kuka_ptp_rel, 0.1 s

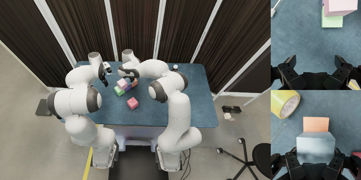R joints 16 32 16 -100 -9 130 40, 573 86 126, -1 2 -100, -76 -65 0, 66. L joints -2 -2 7 -138 1 135 11, 483 294 187, -1 0 -100, -78 -63 0, 85. Camera -195 -17 1216, 51 3 -86, 4 -100 -2

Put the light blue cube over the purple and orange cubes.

R: PTP_REL {A1 -0.12, A2 0.05, A3 0.15, A4 0.04, A5 -0.16, A6 -0.02, A7 0.12}
R: GRIP(25.9)
L: PTP_REL {A1 0.05, A2 -0.09, A3 -0.07, A4 -0.11, A5 0.00, A6 0.03, A7 -0.03}
L: GRIP(85.0)
